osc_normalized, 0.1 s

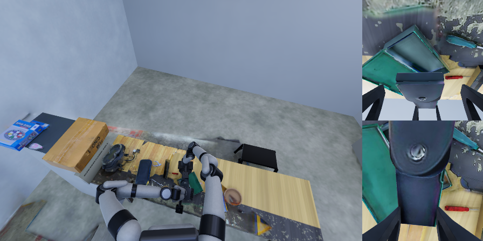R 421 -79 101, -26 3 -96, 11 99 1, 40. L 294 -56 115, 40 -9 -91, 23 97 0, 89. Camera -70 -44 1184, 68 -2 -73, -4 -100 -2

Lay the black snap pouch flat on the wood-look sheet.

[0.000, 0.000, 0.000, 0.000, 0.000, 0.000, 0.26, 0.009, 0.001, 0.011, 0.000, 0.002, 0.037, -1.00]
